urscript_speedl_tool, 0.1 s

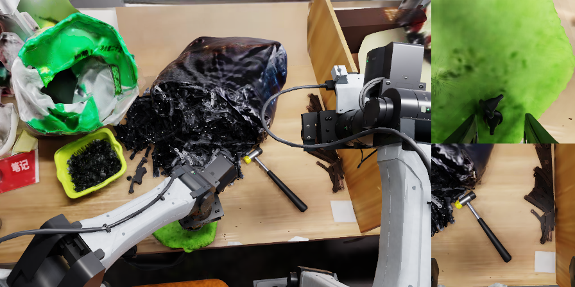R 216 469 282, -3 89 46, 100 0 6, 98. L -47 723 178, 2 100 1, 95 -3 32, 36. Camera 774, -2 88 48, 100 2 0

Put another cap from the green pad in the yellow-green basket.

speedl(in_tool([0.000, 0.000, 0.000, 0.00, 0.00, 0.00]), a=5) # right
rq_move(0) # right
speedl(in_tool([0.004, -0.005, 0.002, -0.01, 0.06, -0.03]), a=5) # left
rq_move(160) # left
